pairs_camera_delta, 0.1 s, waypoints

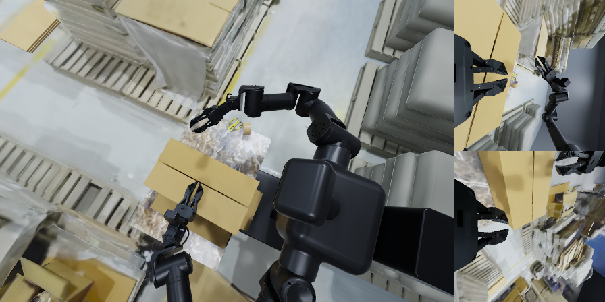R -172 -114 894, -80 40 44, -55 -79 -27, 16. L -133 154 822, 31 -77 57, 95 22 -22, 11. Camera 1204, 0 -27 -96

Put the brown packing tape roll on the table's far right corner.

R: position x=+31 y=-72 z=-21 rotation rx=-4.6 ry=-2.8 rz=+6.6 grip=+10 | L: position x=+24 y=-18 z=-36 rotation rx=+6.7 ry=+7.0 rz=+1.6 grip=+6
